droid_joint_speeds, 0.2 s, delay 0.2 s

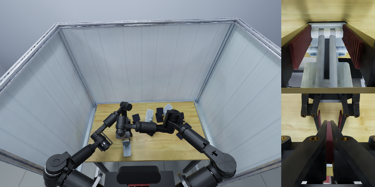R joints -3 104 35 -62 49 102 84, 339 121 137, 30 3 -95, 7 -100 -1, 0. L joints 18 104 -83 -36 -45 121 -57, 342 118 25, -59 -4 -81, 7 -100 0, 43. Camera -126 -11 1244, 65 0 -76, -2 -100 -1

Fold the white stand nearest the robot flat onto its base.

[-0.05, 0.04, -0.05, -0.10, -0.03, 0.02, 0.13, 1.00, 0.00, 0.00, 0.00, 0.00, 0.00, 0.00, 0.00, 0.59]
